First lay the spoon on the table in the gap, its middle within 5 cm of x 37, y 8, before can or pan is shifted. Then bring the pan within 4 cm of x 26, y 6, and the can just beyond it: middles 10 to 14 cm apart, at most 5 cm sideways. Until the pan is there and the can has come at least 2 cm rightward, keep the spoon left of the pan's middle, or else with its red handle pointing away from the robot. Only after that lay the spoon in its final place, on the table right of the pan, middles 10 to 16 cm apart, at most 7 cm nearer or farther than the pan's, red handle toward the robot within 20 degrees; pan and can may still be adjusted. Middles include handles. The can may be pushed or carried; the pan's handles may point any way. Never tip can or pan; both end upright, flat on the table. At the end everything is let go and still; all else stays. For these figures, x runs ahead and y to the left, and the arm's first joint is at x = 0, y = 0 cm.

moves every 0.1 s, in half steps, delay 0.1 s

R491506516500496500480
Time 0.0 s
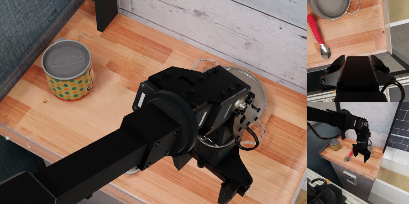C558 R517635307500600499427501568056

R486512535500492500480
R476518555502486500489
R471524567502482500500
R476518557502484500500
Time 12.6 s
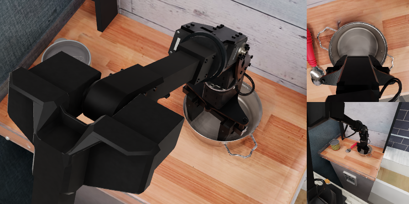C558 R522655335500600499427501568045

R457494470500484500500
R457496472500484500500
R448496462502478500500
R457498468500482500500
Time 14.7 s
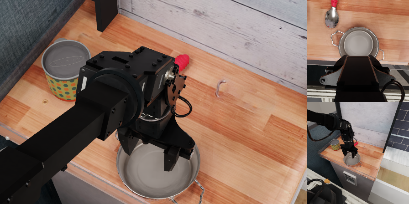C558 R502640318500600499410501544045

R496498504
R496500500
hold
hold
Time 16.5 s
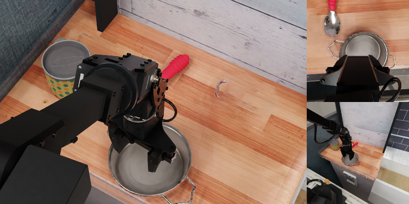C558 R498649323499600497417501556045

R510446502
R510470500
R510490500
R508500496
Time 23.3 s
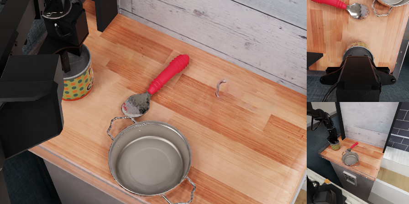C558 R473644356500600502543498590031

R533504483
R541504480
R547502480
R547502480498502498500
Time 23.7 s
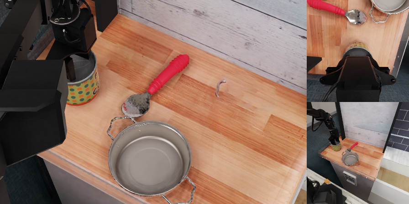C558 R477644353500600501542499591036

R545504480
R533490487
R522476491
R512464495
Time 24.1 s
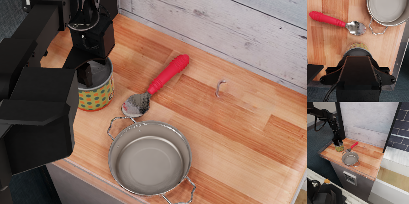C558 R482644351500600500543500590036

R510456498
R510468502
R510486500
R510496498
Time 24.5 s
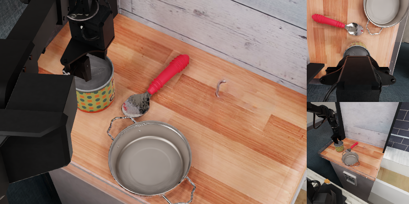C558 R482639350500600499543501590036

R510496498
R510496498
R510496498
R508496498
R506498500
R504500500
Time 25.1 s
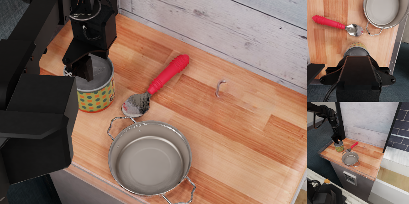C558 R483638350500600499543502590036

hold
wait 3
R514498503500484500500
R528498507500468500500
R538502508500466500500
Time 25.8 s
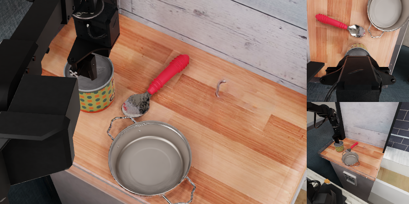C558 R484638350500600499535501594036

R538502506498464500500
R538504506498464500500
R538504508498464500500
R538502508500464500500
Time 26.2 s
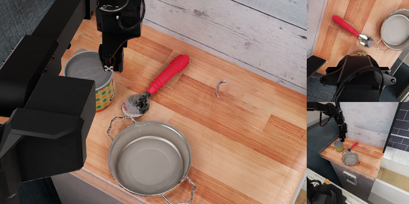C558 R491637352499600500507500600036

R538502508500464500500
R538504506498464498500
R538506506498464498500
R532510507498464500500
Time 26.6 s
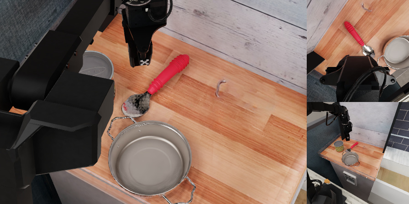C558 R498637354499600501478499598036

R530514505498464500500
R526522503498464500500
R522524503500464498500
R516528503500466498500
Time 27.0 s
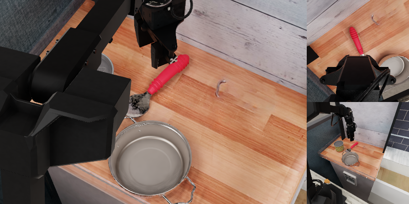C558 R504639355499600499452500588036

R512528503500472498500
R508526502500478500500
R506518502500488500500
R506516502500490498500
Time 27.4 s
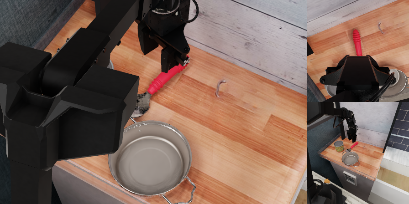C558 R506642356499600500436500577036

R504518504500486498500
R504520502502484498500
R504520502502484500500
R504518500500488500500
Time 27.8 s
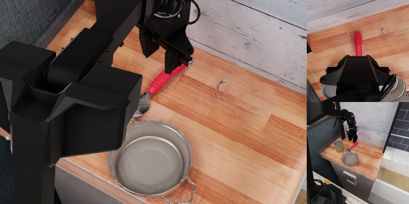C558 R506645356500600501429499570036

R504512500
R502508500
R500506500
R500506500
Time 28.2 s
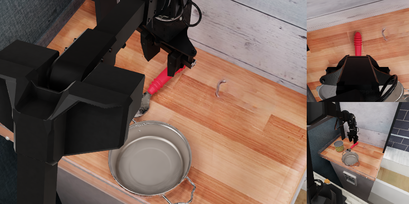C558 R507646356500600501426499568036

R500506500
R500504500
hold
hold
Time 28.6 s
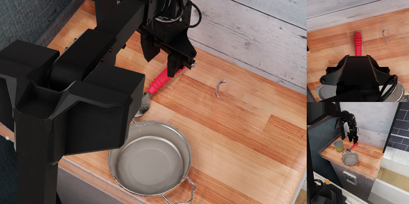C558 R507646356500600501426499568036

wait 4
R500514502
R500528502500498500500
R502538498
R500538498
R500534498
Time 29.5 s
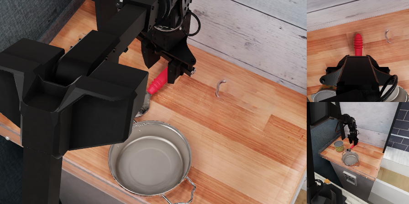C558 R507652357500600501426499567036

R500532498
R500518498498498500464
R500506498498498500464
R500500500500500500478
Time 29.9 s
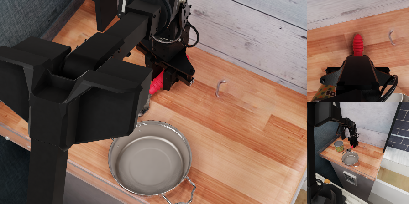C558 R507657357500600501426499567020

R500498500500500500483
R500500500500500500483
R500500500500500500483
R500478500
R500456500
R500430500
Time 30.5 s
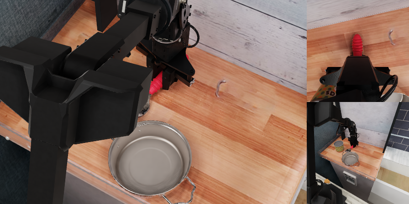C558 R507656356499600499426500567017

R500406502
R502406506
R502418504
R502454502
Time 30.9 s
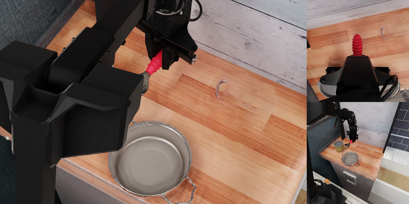C558 R506642356499600498425500567017

R502480502
R500494500
R500494500
R500494500
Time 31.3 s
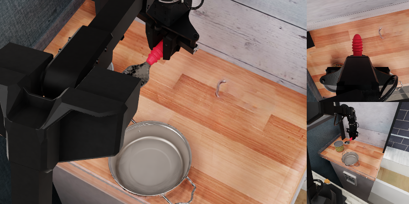C558 R507638356499600499425500566017

R500494500
hold
hold
hold
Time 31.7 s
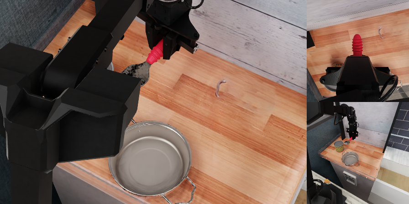C558 R507638356499600499425500566017

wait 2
R506500490500518500490
R509500480500534500490
R513500475500542500490
R511504473500542500490
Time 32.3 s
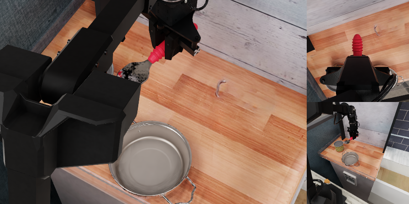C558 R508636355499600500432500574017

R511504473500540500490
R513502475500540500490
R513502477502542498490
R513502475502542498490
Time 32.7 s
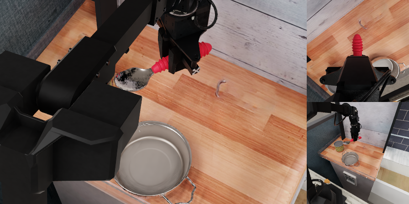C558 R510636349499600498456501590017

R513502473502540498490
R515502475502540498490
R515504475500542498490
R513504477500542500490
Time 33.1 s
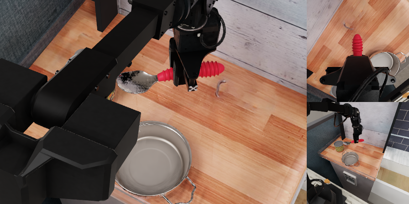C558 R512637344499600498488502599017

R513504477502540500490
R515506475502540498490
R513508475500542498490
R511508475500542500490
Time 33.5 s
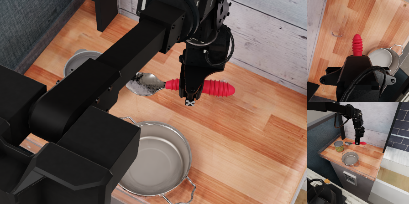C558 R515637339498600498517502599017

R513508475502540498490
R513510475502542498490
R511508477502542500490
R511510477500540500490
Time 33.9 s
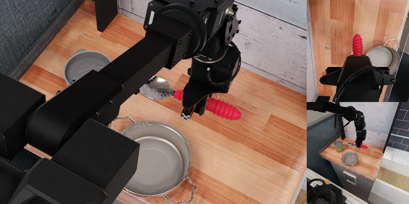C558 R517638334499600498545502589017

R513512475500542498490
R513512475502542498490
R513512477502540500490
R513512475502542500490
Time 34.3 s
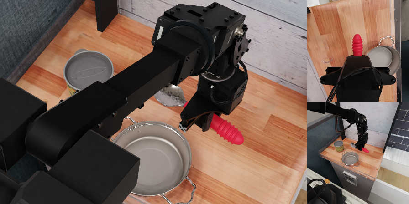C558 R519640330499600498566502575017

R511512475500542500490
R511512475500542500490
R511512477502542498490
R511512477502542498490
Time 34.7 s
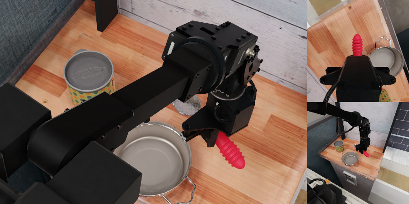C558 R522642324498600498586502550017

R511512475500540500490
R513514475500542500490
R513514475500542498490
R511514477500542498490
